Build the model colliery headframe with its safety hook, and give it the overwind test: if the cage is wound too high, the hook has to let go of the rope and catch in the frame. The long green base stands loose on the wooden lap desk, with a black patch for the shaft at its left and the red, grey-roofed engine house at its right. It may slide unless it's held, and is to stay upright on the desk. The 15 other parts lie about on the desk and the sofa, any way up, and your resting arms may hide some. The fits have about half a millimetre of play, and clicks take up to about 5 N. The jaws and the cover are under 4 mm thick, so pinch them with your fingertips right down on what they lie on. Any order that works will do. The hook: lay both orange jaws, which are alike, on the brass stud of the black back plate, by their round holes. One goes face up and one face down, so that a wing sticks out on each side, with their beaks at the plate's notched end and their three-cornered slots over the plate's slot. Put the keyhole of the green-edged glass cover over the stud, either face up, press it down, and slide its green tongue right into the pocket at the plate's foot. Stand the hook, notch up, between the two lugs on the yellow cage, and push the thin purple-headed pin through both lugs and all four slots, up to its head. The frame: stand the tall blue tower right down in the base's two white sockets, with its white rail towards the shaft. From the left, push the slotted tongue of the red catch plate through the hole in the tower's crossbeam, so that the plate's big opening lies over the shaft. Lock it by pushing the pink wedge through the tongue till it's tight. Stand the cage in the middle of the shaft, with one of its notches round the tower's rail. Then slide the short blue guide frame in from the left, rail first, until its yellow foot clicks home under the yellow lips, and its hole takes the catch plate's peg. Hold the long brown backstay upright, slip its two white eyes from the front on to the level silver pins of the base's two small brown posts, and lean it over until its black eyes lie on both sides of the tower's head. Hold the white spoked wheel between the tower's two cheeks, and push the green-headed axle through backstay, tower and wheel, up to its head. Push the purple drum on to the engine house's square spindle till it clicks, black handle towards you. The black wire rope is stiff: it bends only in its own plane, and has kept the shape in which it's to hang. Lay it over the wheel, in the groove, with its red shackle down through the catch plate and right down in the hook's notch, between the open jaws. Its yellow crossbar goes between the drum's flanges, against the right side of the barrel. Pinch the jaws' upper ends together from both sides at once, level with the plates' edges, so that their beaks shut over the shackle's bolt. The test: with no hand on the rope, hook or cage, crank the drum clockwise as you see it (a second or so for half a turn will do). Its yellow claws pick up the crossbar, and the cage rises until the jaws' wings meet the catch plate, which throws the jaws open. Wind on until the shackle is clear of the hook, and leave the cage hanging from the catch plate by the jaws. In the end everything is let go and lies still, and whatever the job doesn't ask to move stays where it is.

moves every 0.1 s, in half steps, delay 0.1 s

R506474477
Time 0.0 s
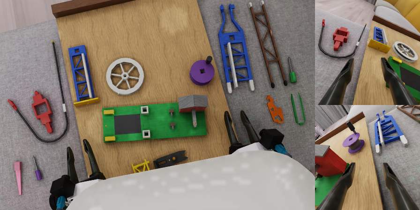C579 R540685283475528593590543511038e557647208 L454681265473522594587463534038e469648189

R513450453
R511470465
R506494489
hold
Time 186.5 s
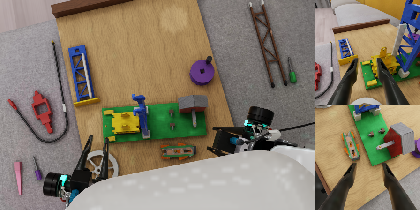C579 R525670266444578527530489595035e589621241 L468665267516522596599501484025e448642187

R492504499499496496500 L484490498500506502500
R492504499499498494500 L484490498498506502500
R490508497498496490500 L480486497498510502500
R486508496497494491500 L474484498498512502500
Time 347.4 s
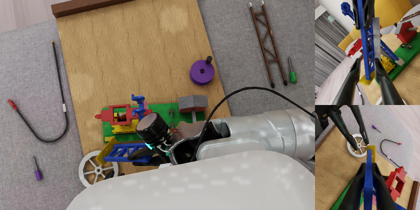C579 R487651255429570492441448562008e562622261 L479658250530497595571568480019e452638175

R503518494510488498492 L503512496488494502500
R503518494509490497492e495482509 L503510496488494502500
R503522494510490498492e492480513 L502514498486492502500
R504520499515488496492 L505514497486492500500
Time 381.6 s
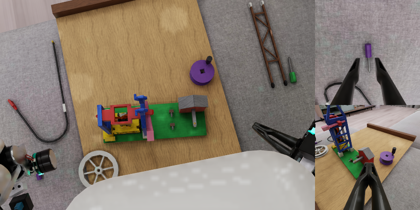C579 R543656271422526558560500580000e596609236 L430691249503600494404501471021e428620219

L501482492531496509500
L502486488533498509500
L502490488531496509500
L501498490523496508500
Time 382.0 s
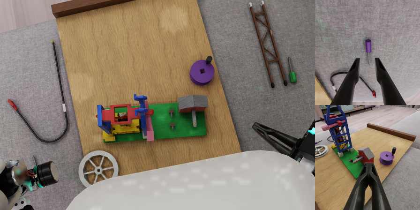C579 R543656271422526558560500580000e596609236 L430688248496598517405502469021e424617211

L501504492515498506500
L501506494514498504500
L501506494512498504500
L501506494510498503500
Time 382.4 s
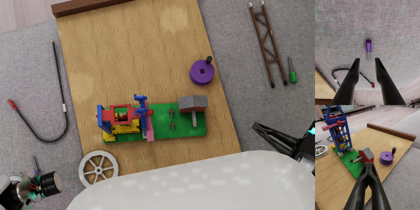C579 R543656271422526558560500580000e596609236 L430688247492595530405502468021e423616207

L501504496508498501500
L501504496508498501500
L500506498508500503500
L501506496506500503500
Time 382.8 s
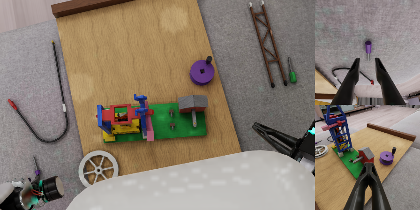C579 R543656271422526558560500580000e596609236 L430689247490593536405502468021e423616206

L501506496506498501500
L501506496508498501500
L500506498508498503500
L503506496506500501500
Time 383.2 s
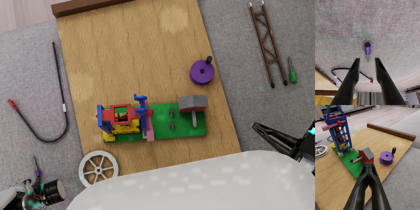C579 R543656271422526558560500580000e596609236 L430690247488590541406502467021e423617205

L503506496506500501500
L502504498
hold
hold
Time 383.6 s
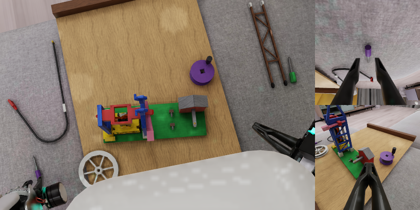C579 R543656271422526558560500580000e596609236 L431691246487589544406503467021e423618205

hold
L500502500
L500504500502500498500
L500506502504500499500
L500506502
L500504500502498498500
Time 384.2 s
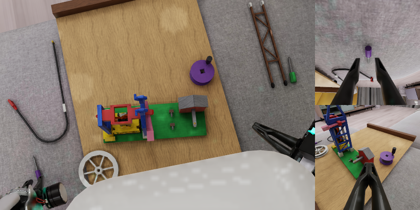C579 R543656271422526558560500580000e596609236 L431692246487588546406504467021e423618205

L500504502
L500506502
L500506502
L500504502
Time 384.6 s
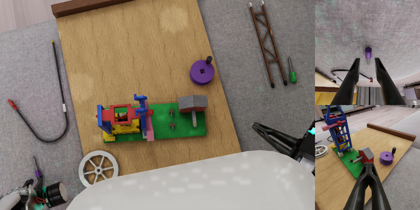C579 R543656271422526558560500580000e596609236 L430693247488588546406504466021e424619205

L500504502
L502504502
L502506502
L500506502
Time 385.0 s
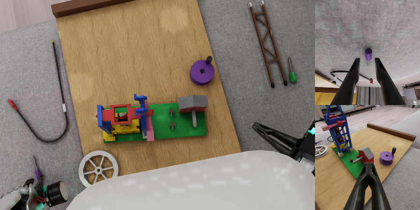C579 R543656271422526558560500580000e596609236 L430693247488588546406504466021e424620205

L500506502
hold
L500504500
L500504500
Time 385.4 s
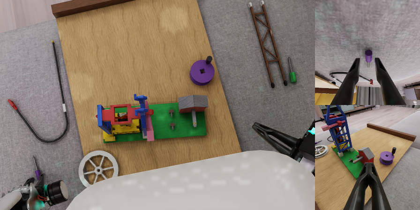C579 R543656271422526558560500580000e596609236 L430694248488588546406504466021e424621206

L500506502
L500506502
L500504500
L500504502
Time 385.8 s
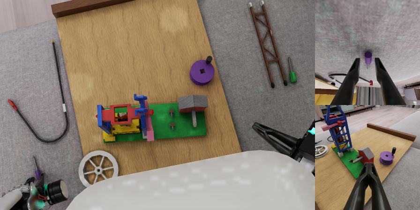C579 R543656271422526558560500580000e596609236 L430695248488588546406504466021e425621206

L500506502
L502506502
L502506502
hold
